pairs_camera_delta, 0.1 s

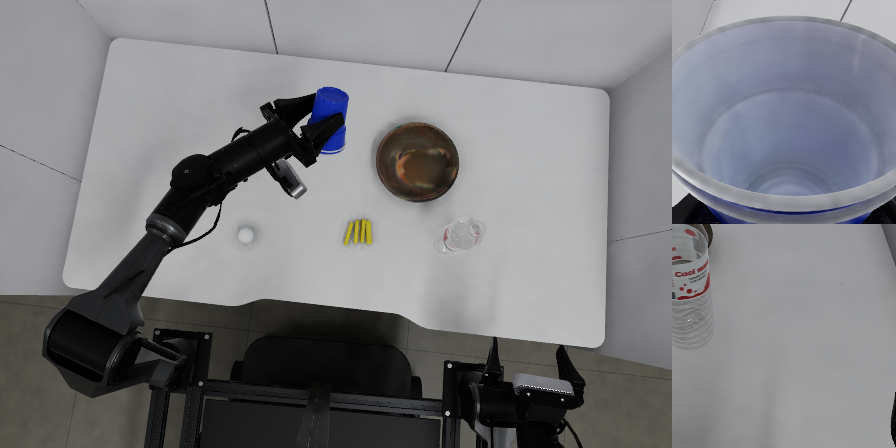R 320 211 761, 17 -74 65, 99 11 -13, 100. L -16 -174 708, 83 -53 17, -52 -65 55, 55. Camera 1017, 0 -16 -99

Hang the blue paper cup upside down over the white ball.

R: position x=+0 y=+0 z=+0 | L: position x=-41 y=+11 z=-72 rotation rx=+16.6 ry=+7.1 rz=+2.5 grip=-1
